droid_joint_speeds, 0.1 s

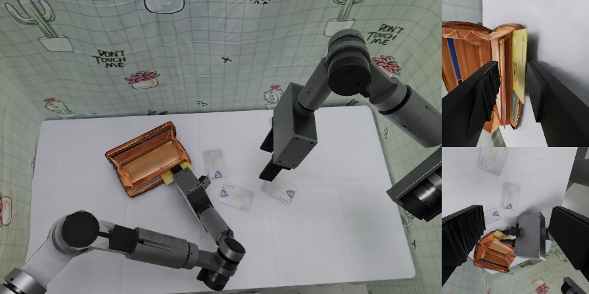R joints -22 80 -120 85 67 -106 -7, 419 -101 202, -24 29 -93, -94 16 29, 70. L joints 2 102 21 -64 -44 99 -54, 449 112 34, 71 42 -56, -48 -29 -83, 29. Camera 190 14 832, 39 -2 -92, -5 -100 0

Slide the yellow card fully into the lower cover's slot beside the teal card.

[0.00, 0.00, 0.00, 0.00, 0.00, 0.00, 0.00, 0.03, -0.01, 0.02, -0.02, -0.03, -0.01, 0.05, -0.02, 0.59]
